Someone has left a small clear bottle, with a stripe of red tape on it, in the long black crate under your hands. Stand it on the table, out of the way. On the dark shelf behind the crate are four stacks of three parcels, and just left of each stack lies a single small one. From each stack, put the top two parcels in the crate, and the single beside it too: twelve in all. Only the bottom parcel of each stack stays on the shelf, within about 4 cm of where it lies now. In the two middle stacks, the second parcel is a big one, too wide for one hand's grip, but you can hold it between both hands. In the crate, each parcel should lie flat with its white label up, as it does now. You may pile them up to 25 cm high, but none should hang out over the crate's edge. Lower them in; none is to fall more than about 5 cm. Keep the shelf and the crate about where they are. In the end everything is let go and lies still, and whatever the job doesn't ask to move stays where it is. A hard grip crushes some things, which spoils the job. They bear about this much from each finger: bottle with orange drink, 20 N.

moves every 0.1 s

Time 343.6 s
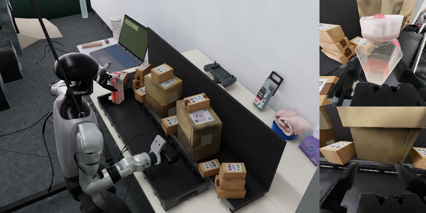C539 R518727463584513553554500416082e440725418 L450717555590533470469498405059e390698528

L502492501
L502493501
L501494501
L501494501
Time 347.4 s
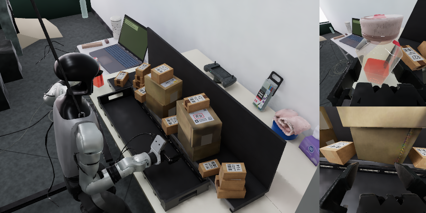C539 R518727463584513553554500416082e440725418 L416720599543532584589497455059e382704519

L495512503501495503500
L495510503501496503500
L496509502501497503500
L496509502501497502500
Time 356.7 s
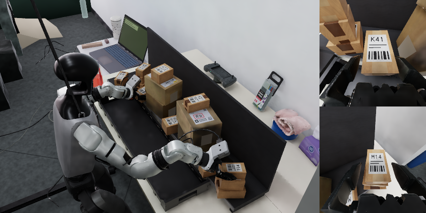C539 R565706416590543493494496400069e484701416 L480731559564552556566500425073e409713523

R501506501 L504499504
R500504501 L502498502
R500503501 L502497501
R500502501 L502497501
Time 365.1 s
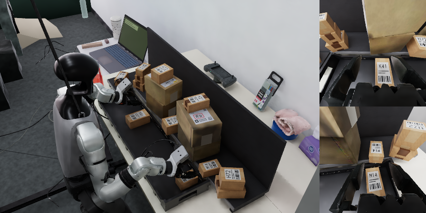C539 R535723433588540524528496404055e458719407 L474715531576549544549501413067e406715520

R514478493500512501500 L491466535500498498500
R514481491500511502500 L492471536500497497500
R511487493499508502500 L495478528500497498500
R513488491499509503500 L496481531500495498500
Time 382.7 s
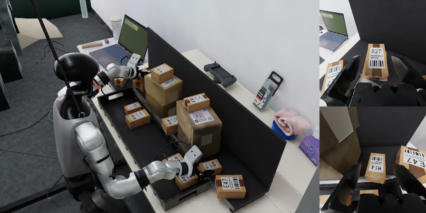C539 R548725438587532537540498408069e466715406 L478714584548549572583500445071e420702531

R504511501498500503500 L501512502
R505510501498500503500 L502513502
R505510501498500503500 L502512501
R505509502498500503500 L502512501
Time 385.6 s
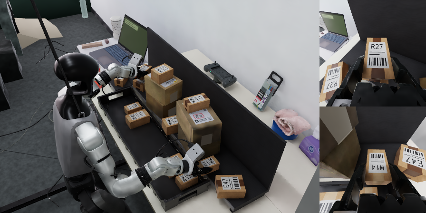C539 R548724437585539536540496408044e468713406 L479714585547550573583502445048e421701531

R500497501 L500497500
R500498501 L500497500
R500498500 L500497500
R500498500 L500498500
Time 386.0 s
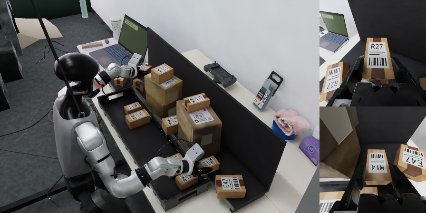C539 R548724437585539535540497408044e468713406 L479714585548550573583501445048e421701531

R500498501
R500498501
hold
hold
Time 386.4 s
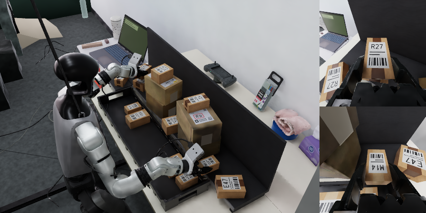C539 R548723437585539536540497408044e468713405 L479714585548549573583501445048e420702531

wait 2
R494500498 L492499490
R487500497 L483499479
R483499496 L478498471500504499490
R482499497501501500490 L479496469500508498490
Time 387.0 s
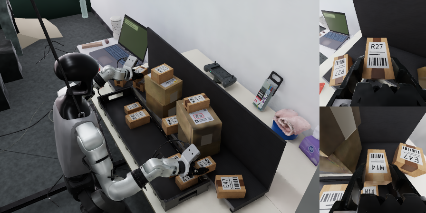C539 R543723436585539536540496409044e465713403 L473715579549550572582502443048e413705530

R482500497 L480498469499512498490
R482500496 L480498470500513499490
R482501495500499500490 L480502470500515499490
R482503495 L481506470500516498490
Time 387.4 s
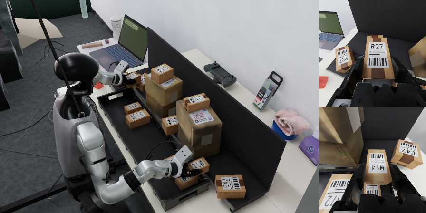C539 R537723434585539536540496408044e459715401 L464717568559551562572502431048e400707526

R483506496501498500490 L482511474500515498490
R484506497502497500490 L484513477501514497490
R486508497 L487520484502512497490
R488509497500498500490 L489526487501510498490
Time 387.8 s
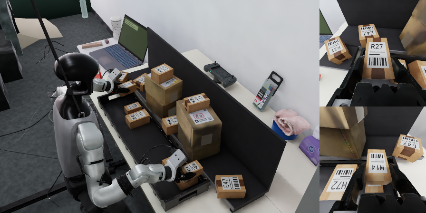C539 R531726433584538539543497410044e453715398 L458723559570550550559499419048e388708520

R491509497 L493528493501508498490
R494508498 L495529496501505500490
R495508499 L495526499501503500490
R496507500 L495519499
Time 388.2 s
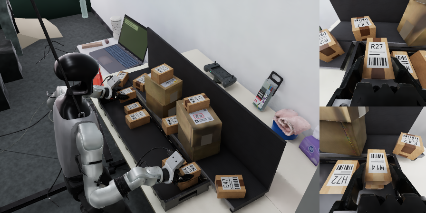C539 R530727432584538539544497410044e451715398 L458731558575548546552499415048e385709517

R497507499 L495517500500501501490
R498507499 L495516500
R498508499 L495517500499500502490
R498508499 L495515500
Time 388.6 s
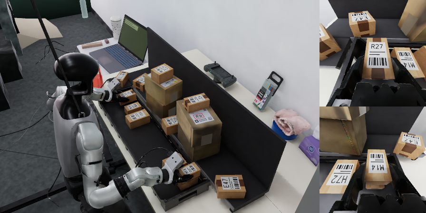C539 R530728432584537540544497410044e450715398 L458735557575549544551500414048e385710516

R497508499 L495514500499501501490
R497508499 L495514500
R497508499 L495514500
R498507498 L495513500
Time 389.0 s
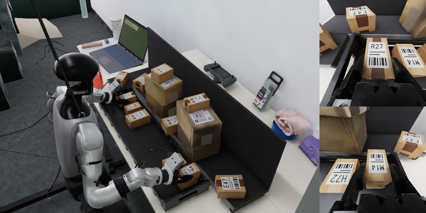C539 R529729432584537540544497410044e450715398 L457738558576549543550499413048e385711515

R498506498 L496509500
R498506499 L496506500
R498505499 L496505499
R498505499 L495505499
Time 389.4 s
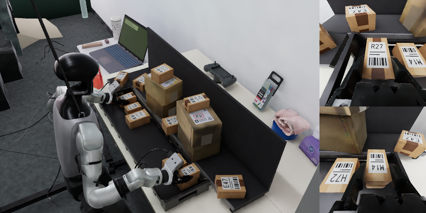C539 R529729432584538540544497410044e449716398 L457739558576549543550499413048e386711515

R499504499 L495505499
R499503499 L496504499
R499502499 L498503500
L499502500
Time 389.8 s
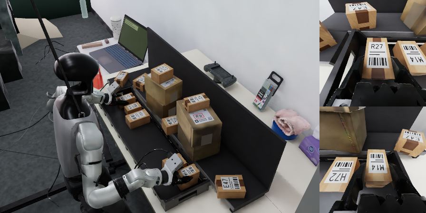C539 R529730432584538539544497410044e449716398 L456740557575549543550499414048e385711514

hold
hold
hold
R500501500500499500514 L500500500500501500514
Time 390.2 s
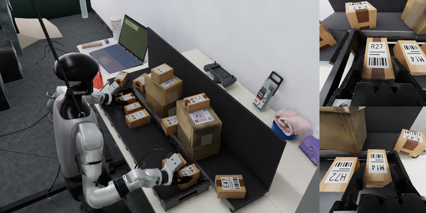C539 R529730432584538539544497410045e449716398 L456740557575549543550499414049e385711514

R500501500500499500513 L500500500500500500513
R500500500500500500509 L499500500500500500508
R501498501
R501498501
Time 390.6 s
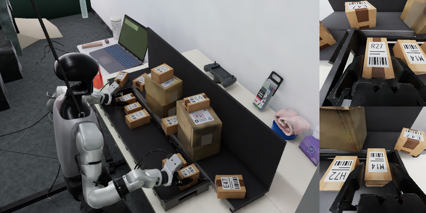C539 R529730432583539539544497410055e449715398 L456740557575549543550499413059e385711514

hold
R500489502501499499500 L501493500501499500500
R499480502501498499500 L501487500501498500500
R495464508500496499500 L500477500500496501500
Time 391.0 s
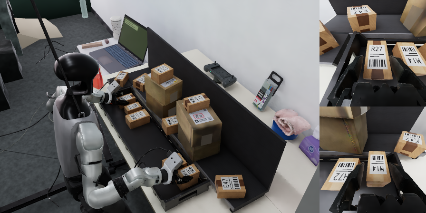C539 R528726433583538541545497411055e450715397 L457737558575549545552501414059e385711515

R491454513500494500500 L500470501499494500500
R485455523500492500500 L500466502499491500500
R482462529500492501500 L500466504499490500500
R481475532500493501500 L499468508499489501500
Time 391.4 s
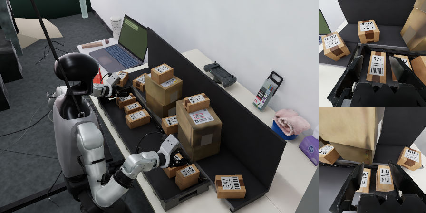C539 R525710441580536548553497415055e458713398 L457725559569548553561501421059e386709517

R481484531499494502500 L497471511498488501500
R483493531499496502500 L495477514498488501500
R484496532499496502500 L494482516498489501500
R484501533498497502500e516499514 L493488519498489501500
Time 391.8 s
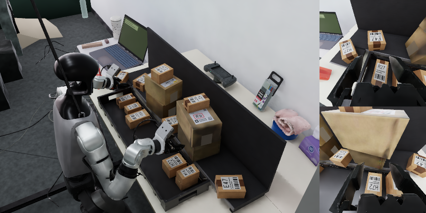C539 R520705453578535551556497417055e465715406 L456716564561548563571500430059e391709522

R485503534498497502500e514496510 L493492521498488501500
R486505536 L492497522498487502500
R487505538501500502500 L492499523499487502500
R488508537 L491503523499487502500
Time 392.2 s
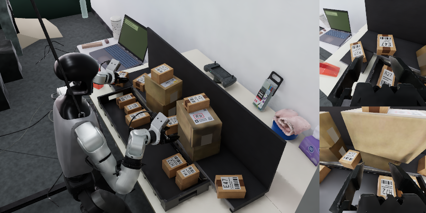C539 R515706465577536552557497418055e469716413 L454714572551550570581500442059e396708525

R490509536499502502500e506505529 L492505523499488501500
R492510534498503501500 L491506524499487501500
R493511535499504501500 L492506524499487501500
R494512535499504500500 L492507523499487501500
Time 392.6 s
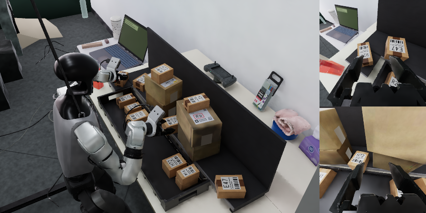C539 R512709477578537550554498416055e470718424 L452716580540551577589500454059e399708526

R496511534498504499500 L492509522499488501500
R497510532498504499500 L492509521499490501500
R497509528499503499500 L494507518500491501500
R498507523 L496506515500493501500
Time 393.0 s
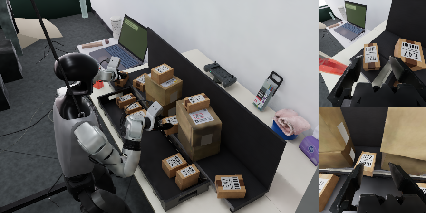C539 R511713487581538545550497413055e469719432 L450719587529552580594500466059e402708527

R499503515 L498502509500496500500
R498501515500500499500 L498503507500498500500
R498501514 L500501507500498500500
R498501515 L500500508
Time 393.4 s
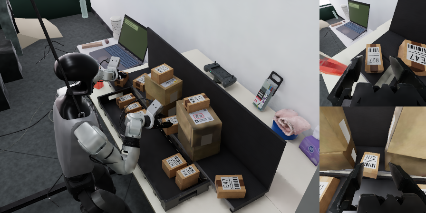C539 R511715491581538544549497413055e469719435 L449720589526553581595500469059e404708527

R498500513 L500499507
R497499513500500499500 L499499507501498500500
R497499512 L500498507
R498499512 L501498507
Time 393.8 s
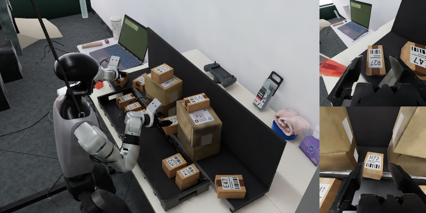C539 R511716494582538543548496412055e468718438 L448721591524553582596500472059e405707528

R499499510 L501500505500499501500
R499498508 L501498503
R498497506 L501497502
R498496505 L500496502
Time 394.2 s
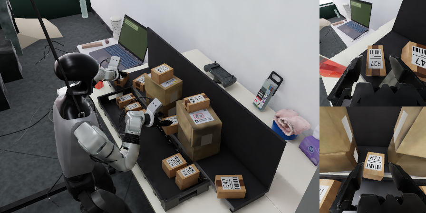C539 R511716495582539542547496412055e468718439 L448721592524553581596500472059e405707528

R498495505 L501497501
R498496505 L501497501
R498496504 L501498501
R498497503
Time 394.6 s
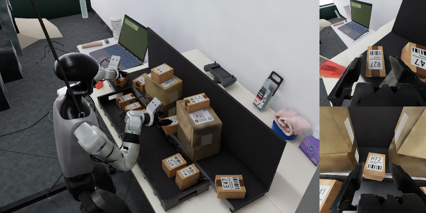C539 R511716496582538543548496412055e468718439 L449721592523553582596500472059e405707528

R499498502
R499499501
hold
hold
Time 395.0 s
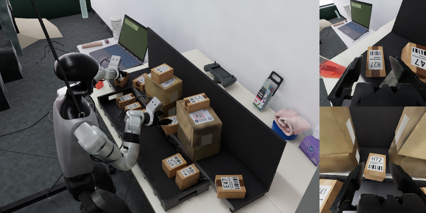C539 R511715496582537543548496413055e468718439 L449721592523553582596501472059e406707528

hold
R503510501500504500521 L500508501500500500512
R505518503500506500521 L500514503500499500512
R506523503500508501512 L500517504501499499507
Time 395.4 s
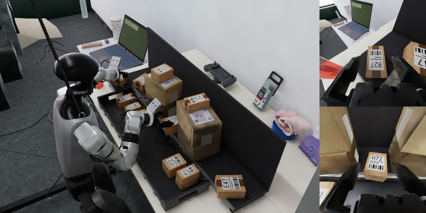C539 R511719497584537540545496411075e467719439 L448723593523552582596501473070e406707528

R504515501500505500500 L500513502
R503513500500504500500 L500510501
R503512500500504500500 L500510501
R503513500499504500500 L500512500
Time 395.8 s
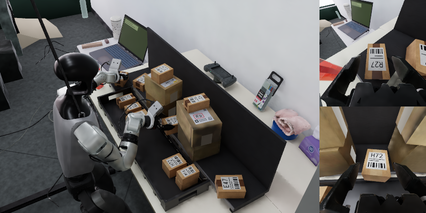C539 R513723497586537536540496408076e466719440 L448726594523552583596501473071e406708527

R502512501499503500500 L500511500
R502511500499503500500 L500510500
R502511500500503501500 L500509500499499500500
R502510500500503501500 L500509500
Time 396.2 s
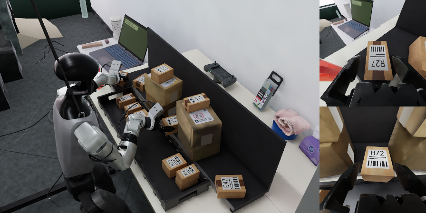C539 R513726498587537532536496407076e465719441 L448729594522552583596501474071e406709527

R502509500 L501508500
R501506500 L501505500
R500504500 L502503499
R499502500 L502502499
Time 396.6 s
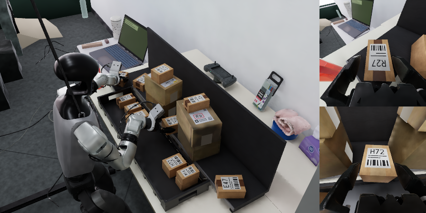C539 R514727498587537531535496406076e465720441 L448730595521552583597502474071e407709527

R499502500 L502502499
R499502499 L502502498
hold
hold
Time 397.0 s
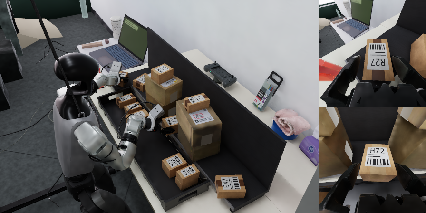C539 R514728498587538531535496406076e464720441 L448731594522552582597501474071e407709527

hold
hold
hold
R500499500500501500474 L500500500500500500467
R500499500500501500474 L499500500500500500467
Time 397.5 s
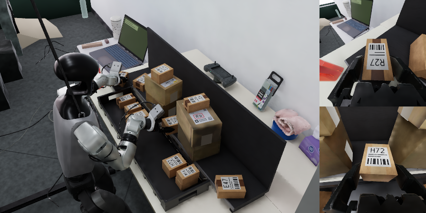C539 R513728498587538531535496406063e464720441 L449730594522552582596501474053e407709527

R500500500500500500485 L499500500500500500480
R501500500500500500490 L500500500500500500491
R501500500500500500490 L500500500500500500491
R501500499500501500490 L500500500500500500491
R501496499 L500496500
R501491500 L500492500
